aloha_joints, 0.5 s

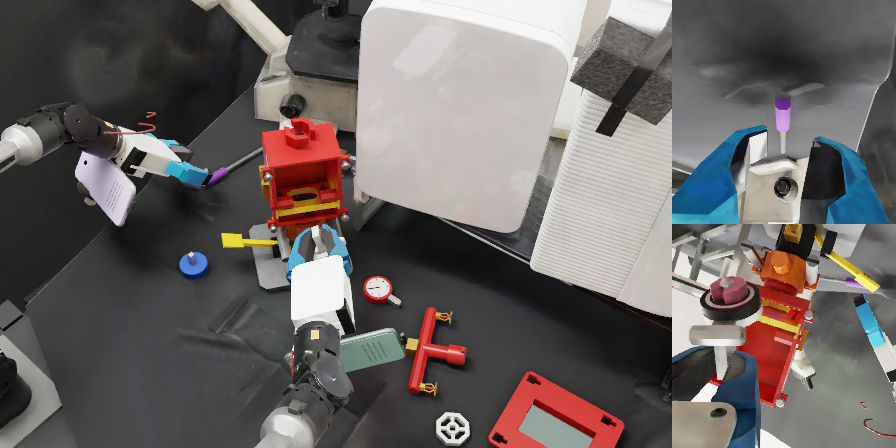R joints 14 67 -29 -64 -25 -8, 385 -76 219, 77 55 -32, -64 71 -30, 10. L joints 12 101 -72 -21 39 -5, 503 267 57, 59 -14 -79, 24 97 0, 37. Camera -191 -482 1119, 53 34 -78, 54 -84 0
[0.208, 1.766, -1.261, -0.365, 0.677, -0.094, 0.27, 0.248, 1.162, -0.509, -1.123, -0.438, -0.143, 0.07]

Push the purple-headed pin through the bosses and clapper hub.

[0.208, 1.766, -1.261, -0.365, 0.677, -0.094, 0.27, 0.147, 1.266, -0.567, -1.017, -0.770, 0.001, 0.00]
